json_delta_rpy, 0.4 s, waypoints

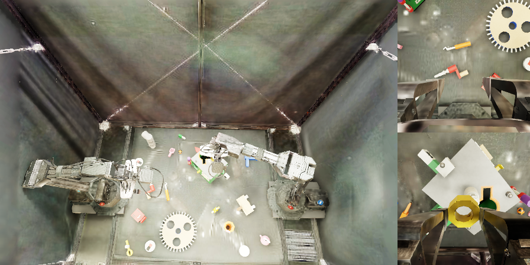R 167 -76 191, 0 3 -100, -3 100 3, 36. L 4 254 273, 1 -29 -96, -100 -1 0, 51. Camera -223 0 1250, 44 0 -90, 2 -100 1

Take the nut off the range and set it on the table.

{"right": {"position": {"x": -41.6, "y": -138.2, "z": -64.1}, "rotation": {"roll": 2.3, "pitch": -0.4, "yaw": -8.2}, "grip": 0.00}, "left": {"position": {"x": 0.0, "y": -0.2, "z": 0.1}, "grip": 0.87}}
